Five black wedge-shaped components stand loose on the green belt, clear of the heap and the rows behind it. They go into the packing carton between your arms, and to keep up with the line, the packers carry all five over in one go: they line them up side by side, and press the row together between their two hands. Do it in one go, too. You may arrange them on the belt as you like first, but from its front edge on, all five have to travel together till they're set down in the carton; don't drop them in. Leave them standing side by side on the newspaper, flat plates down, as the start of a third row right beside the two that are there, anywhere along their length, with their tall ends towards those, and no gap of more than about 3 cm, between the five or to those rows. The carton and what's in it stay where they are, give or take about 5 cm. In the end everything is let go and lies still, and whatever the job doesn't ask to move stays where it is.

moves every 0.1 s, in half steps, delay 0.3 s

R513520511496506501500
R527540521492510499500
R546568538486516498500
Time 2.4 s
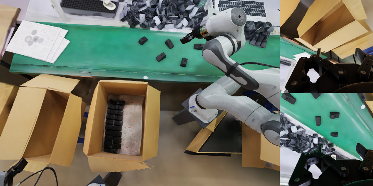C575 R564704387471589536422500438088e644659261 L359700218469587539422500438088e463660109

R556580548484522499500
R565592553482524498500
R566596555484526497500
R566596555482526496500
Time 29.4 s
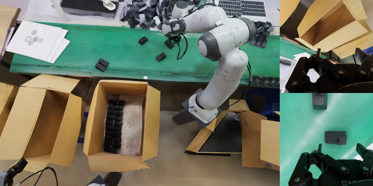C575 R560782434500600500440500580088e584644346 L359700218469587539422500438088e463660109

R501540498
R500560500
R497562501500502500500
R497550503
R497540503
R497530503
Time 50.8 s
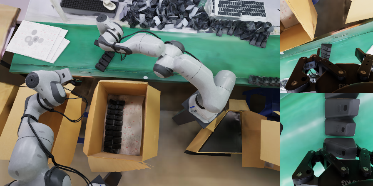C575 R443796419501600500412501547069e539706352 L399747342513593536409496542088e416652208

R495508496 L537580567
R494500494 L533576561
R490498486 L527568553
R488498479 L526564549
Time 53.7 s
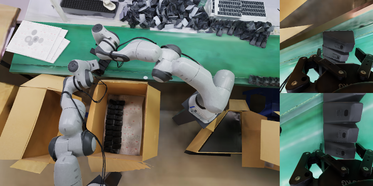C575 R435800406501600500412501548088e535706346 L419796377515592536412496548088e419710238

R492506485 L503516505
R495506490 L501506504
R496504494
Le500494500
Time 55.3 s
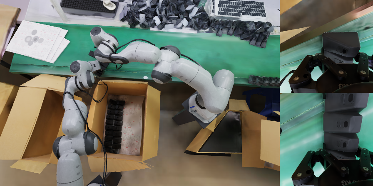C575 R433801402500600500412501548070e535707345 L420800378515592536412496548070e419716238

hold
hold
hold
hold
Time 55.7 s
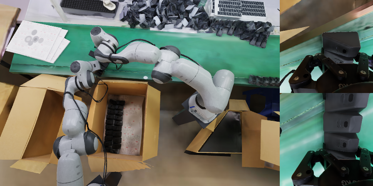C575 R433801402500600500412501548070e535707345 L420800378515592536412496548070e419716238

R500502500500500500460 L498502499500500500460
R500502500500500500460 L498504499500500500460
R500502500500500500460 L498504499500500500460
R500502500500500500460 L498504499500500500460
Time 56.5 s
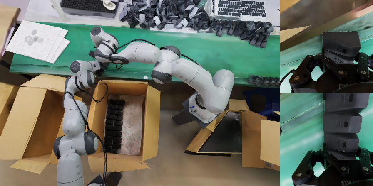C575 R433801402500600500412500548069e535707345 L420800378515592536412496548069e419717238

L498504499
L498504499
R497500495 L499500502
R494500487 L501496503503500499490
R492500485499500502490 L503494503e500490500
R490500480 L504494506
R491496482 L506490506
R493490483 L506484506e502486501
R493478483 L507472504e500468500
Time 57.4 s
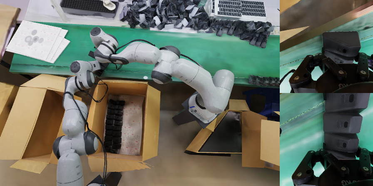C575 R433800402500600501412500548069e534706344 L419800378515592536412496547069e419716238

R494470481 L507464504
R495464482 L509458505
R495466482 L511460506
R497470482 L511464506
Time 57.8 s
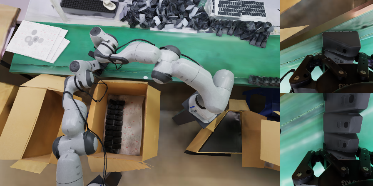C575 R432798402500600501412499548069e534705344 L419797378515592536412496547069e419714238

R495474482 L511468506
R495486484 L511480506
R495494484 L511490506
R495498484 L511494506
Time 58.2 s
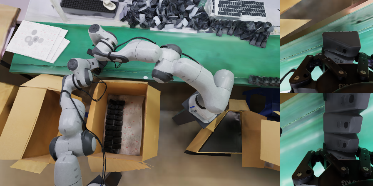C575 R432791402500600501412499548069e535701344 L419790378515592536412496547069e419708238

R494496485 L510492508
R494496485 L510490508
R494496485 L510490508
R494496485 L510490508
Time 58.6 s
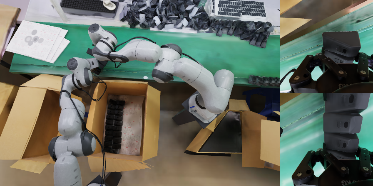C575 R432791402500600501412500548069e535698343 L419790377515592536412496547069e419705238

R494496485 L510490508
R496478480 L510474501
R498460474 L511456497
R500442468 L514436490
R502438467 L516432489
R502440467 L516436489
R502440467 L516436489
R504440463496498499490 L518436483
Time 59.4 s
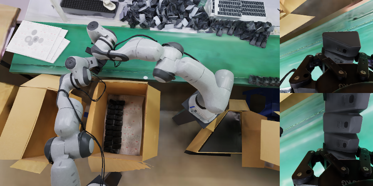C575 R432783399500600501412499548069e536693342 L419782375515592536412496547069e419697237

R507442460 L521438480
R511448453496496501490 L526444471503498497490
R515452448496496501490 L530448466
R519462441496494499490 L535456459503496497490
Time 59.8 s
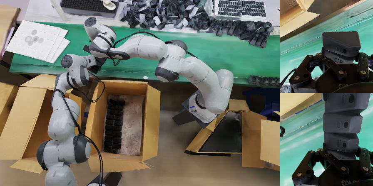C575 R434769395500600500412500547069e539682338 L421768371515592536412496547069e420682232

R520468437496494499490 L536462455501494496490
R524480432496492499490 L540474450501494498490
R526486433496492499490 L540480448503494499490
R529492432494492498490 L542488448503492497490
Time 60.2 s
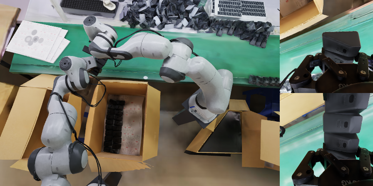C575 R438760386501600499410502544069e543671334 L426759361515592535410498544069e422668224

R527496431494492498490 L542492448503492497490
R527498431496492499490 L540492450501494498490
R529498430496492499490 L540490448501494498490
R529496430496492499490 L542490448501492496490
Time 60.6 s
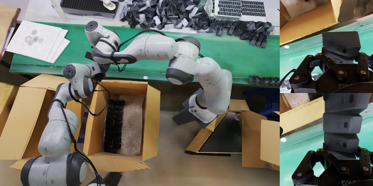C575 R443759376503600497408504540069e547663329 L432758351514592535408499539069e424659217

R529496432496492499490 L541492450503492497490
R529498432496492499490 L540492450503492497490
R529498432496492499490 L538492449503494499490
R529496432496492499490 L540490450501492498490
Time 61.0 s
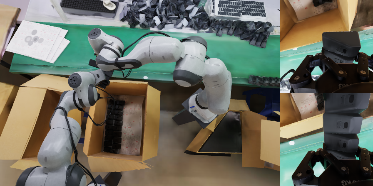C575 R449759364505600496406506534069e552656325 L439757339514593534406501534069e427651209

R529496432496492499490 L539492452501492498490
R529498430496492499490 L537492451503494497490
R529498430494492498490 L537492451503494497490
R531496430494492498490 L538492449503492497490
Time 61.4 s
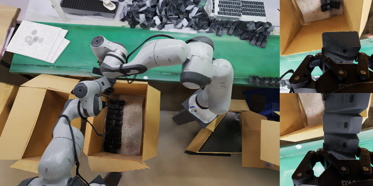C575 R456759351507600495404508528069e558650321 L448757325513593533404504528069e430645200

R531496430496492499490 L539490452503492499490
R531496430496492499490 L537490451503494499490
R531498430497492497490 L535492450501494496490
R529496432497492497490 L534490452501492496490
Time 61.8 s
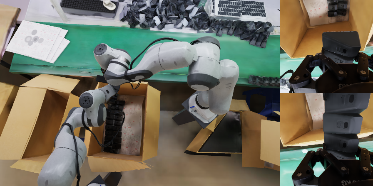C575 R462759340509599493403510522069e563646317 L455757313513593534403506522069e431640192

R531496432497492497490 L537492451503492497490
R533498431497494497490 L539494452503494499490
R532500433496494499490 L538496454503494497490
R531508432496492499490 L536502455501492496490
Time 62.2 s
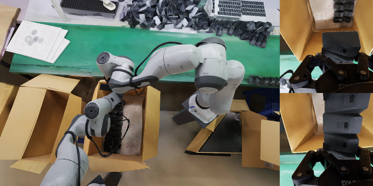C575 R466759329511599493402512517069e567643315 L462756303513594533402508517069e432637185

R530512434496492499490 L535508457503492497490
R527524437497494497490 L531520462503494499490
R526534441496496499490 L528528467503496497490
R520546452496496499490 L522540478
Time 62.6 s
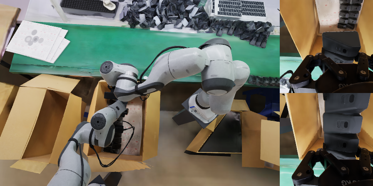C575 R473760318513599493402514511069e570641312 L469758291513594532401510511069e432635179

R517552461 L518548485503496497490
R509558471 L511554497
R506558477498498499490 L508554502
R504558480 L504556508
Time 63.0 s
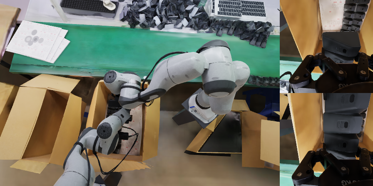C575 R477770309515599493402515508069e569642311 L475767282514594532401512507069e434636180

R504558482 L503556509
R501558484 L500554513
R501558485 L501554515
R501558485 L501556515
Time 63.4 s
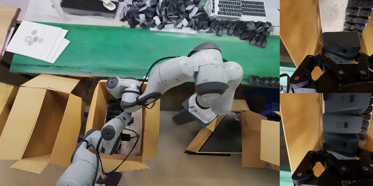C575 R478782308515599493402516507069e563645310 L476779281513594532401512507069e438640189

R501558484 L501556515
R501558484 L501554515
R501558484 L501554517
R501558484 L501554517
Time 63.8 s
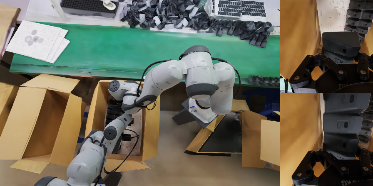C575 R478795308515599493401516507069e556651310 L476792281514594532401512507069e441646200

R501556484 L501554517
R501532484 L499528516
R501524484 L499520516506500502490e520522515
R501524484 L499520515e521522513
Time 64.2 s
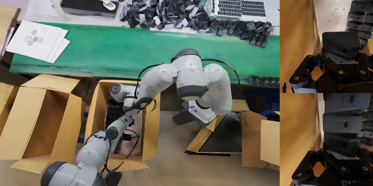C575 R478810308515599493401516507069e548658311 L476807281514594532401512507069e445655210

R503534484 L502530513
R501526485 L501522515
R501514485497500501490 L499510516
R501510484 L501506515
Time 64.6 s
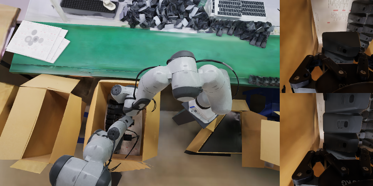C575 R479816308515599493401516507069e545662311 L476814280512594532401511507069e448660214

R501514484 L501510515
R503514484 L501510517
R501510485 L501506517
R501510485 L501506517
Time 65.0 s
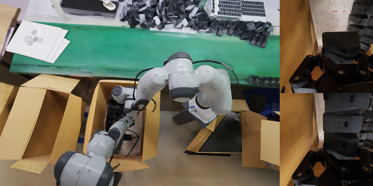C575 R478819308514599493401515507069e543664311 L476817281512594532401511507069e450664217

R501510484 L501506515
R501504484 L501500515
R501498484 L501494515
R501496484 L501492515
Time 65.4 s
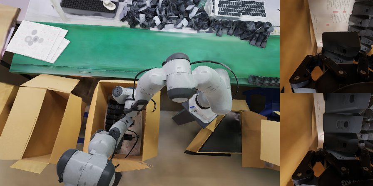C575 R478822308514599493401515507069e541666311 L476820281512594532401511507069e450666219

R503496484 L501492515
R503496484 L501492515
R503496484 L501492515
R503496484 L501492515
R503496484 L501492515
R503496484 L501492515
R503496484 L501492515
R503496484 L501492515
R503496484 L501492515
R501516484 L501512515
R501536484497498501490 L499532515
R500556481 L499552515504500501490
R500560481 L498556514
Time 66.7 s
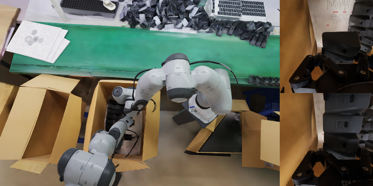C575 R478824308514599493401515507069e540669311 L476821281512594532401511507069e451669220

R498556480 L497554516
R498556480497500501490 L497554516
R498558480 L497554516
R498558480 L499554516504500501490
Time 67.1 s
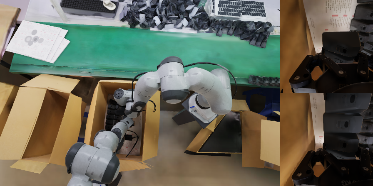C575 R478837308514599493401514507069e535677311 L475834280512594532401510507069e454679225

R498554480 L499552516
R500548481 L500544519506500502490
R500532481500498500490 L502530520508500501490
R499524483 L500522519506498500490
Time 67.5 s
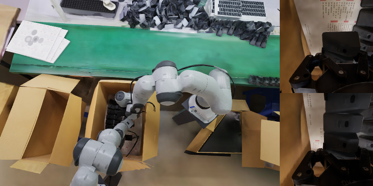C575 R477849307513599493401513507069e531687311 L475847280511594532401509507069e456690229

R499520483 L501516517506500500490
R501522485 L500516519
R502518486 L503512518507500498490
R501510485 L503506518
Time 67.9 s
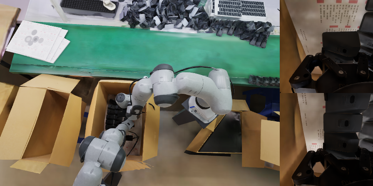C575 R477856307512599494401513506069e529694311 L475854280510594533401508506069e458698230

R501508484 L501502515
R501508485 L501504515
R501512485500500500490 L501508515
R501512485 L501508515
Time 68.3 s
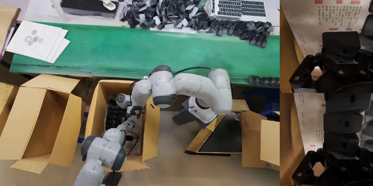C575 R477859307512599494401513507069e528697310 L475857280511593534401509507069e458702231

R501506485 L501502515
R501500485 L501494515
R502496486 L503490516
R501496485 L501490515
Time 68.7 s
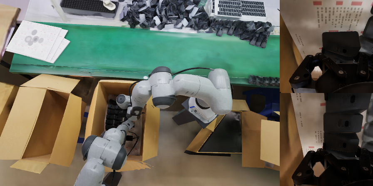C575 R477862307512599495401512507069e527699310 L474860280511593534401509507069e458705231

R501496485 L501490515
R501496485 L501490515
R501496485 L503490516
R501496485 L503490516
R501496485 L501490515
R501496485 L501492515
R501496485 L501490515
R501496485 L503490516
R501496492498500499514 L502494507502500501514
R501496496498500499511 L503498499500500500512
R501496496498500499511 L503496499500500500512
R502494501500500500505 L501496496500500500505
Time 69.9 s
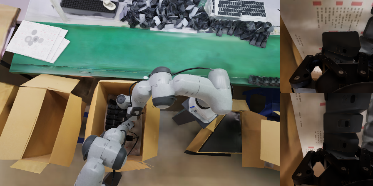C575 R477862307512599495401512507069e527699310 L474860280511593534401509507069e458705231

R502480501 L501482498
R503468499 L501466498
R503444499496500499500 L501440498497502501500
R505430497 L499428496
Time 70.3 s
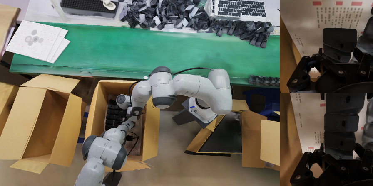C575 R477862307512599495401512507080e528698310 L474860280510593535401509507081e458704231

R505404497 L499404496496500501500
R505390497497500497500 L498392493
R508380496 L498382493497500497500
R507380498 L500380494
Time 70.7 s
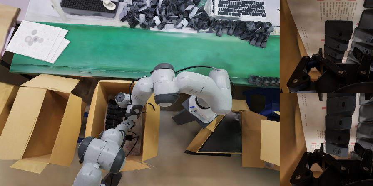C575 R476848307511599493401512507080e531686311 L475845281510594534401508507081e456689228

R509380499499500496500 L500380494
R509380497 L501378492499502497500
R506378500 L503378490
R510380501501500496500 L498382493
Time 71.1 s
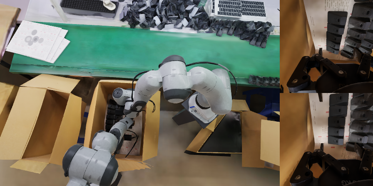C575 R476826307513599492401513507080e539670311 L474823281511594533401510506081e451669220

R510380501 L500382494
R506380500 L502380492
R508382501 L499380491
R510382501 L498382493
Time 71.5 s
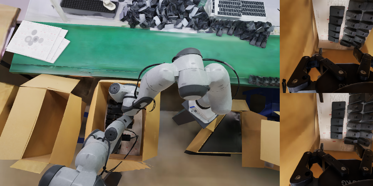C575 R476797307515599492401515507080e554653311 L475794281513593533401511507081e442648201

R508394501 L500396494
R506404500 L500408494
R506430502 L500430494
R506442502 L499442496
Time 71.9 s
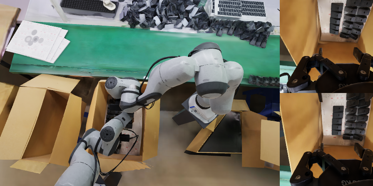C575 R476772307514599492401515507080e566643310 L475769280513594533401511507081e435637182

R506472502 L501472496
R506492502 L501492496
R506504502 L501504496
R504502501
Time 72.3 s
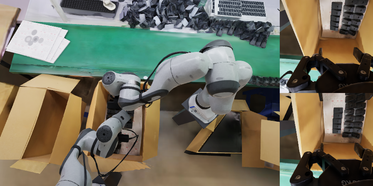C575 R476760307515599492401515507080e573640310 L474757280512594533401511507081e431634172

R504498501
R504498501
R504498501
R504498501
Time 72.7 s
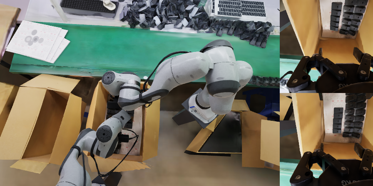C575 R477760307515599492401515507080e573640310 L475758280512594532401511507081e431633171

R504498499
R504498499
hold
hold
hold
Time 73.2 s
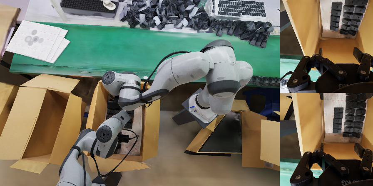C575 R477760307515599493401516507080e573640310 L475758280513594533401511507081e431633171

hold
hold
hold
hold
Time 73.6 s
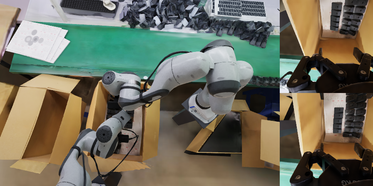C575 R477760307515599493401516507080e573640310 L475758280513594533401511507081e431633171

hold
hold
hold
hold
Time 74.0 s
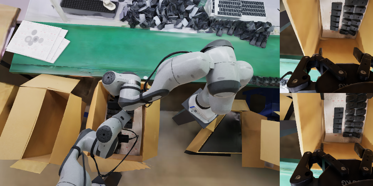C575 R477760307515599493401516507080e573640310 L475758280513594533401511507081e431633171

hold
hold
hold
hold
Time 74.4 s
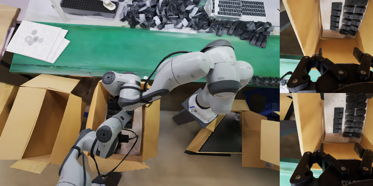C575 R477760307515599493401516507080e573640310 L475758280513594533401511507081e431633171

done
